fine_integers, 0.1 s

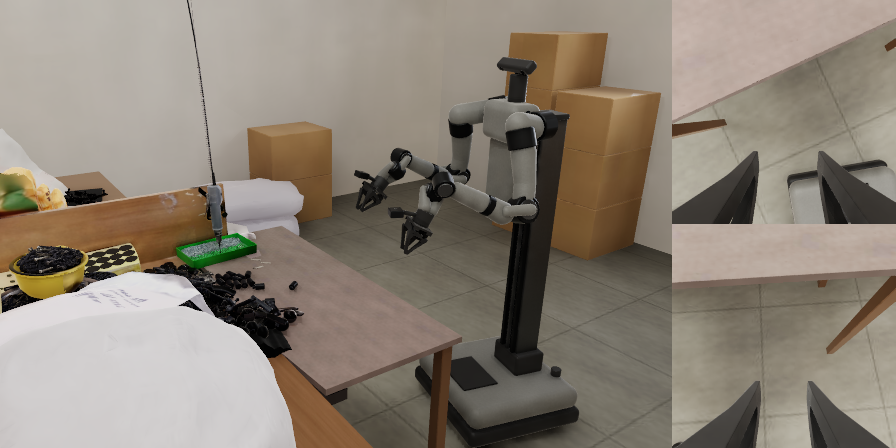R 520 -195 128, 69 12 -71, 18 -98 0, 29. L 518 197 117, 45 -8 -89, -17 -99 0, 37. Base. Camera 1265 1751 822, -30 -89 -34, -95 32 0
52047,-19538,12757,-28323,-2556,-11692,2869,51849,19653,11683,30026,-2537,7324,3714,0,0,0

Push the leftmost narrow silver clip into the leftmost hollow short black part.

52024,-19552,12709,-28323,-2556,-11692,2861,51849,19653,11683,30026,-2537,7324,3718,513,134,-50
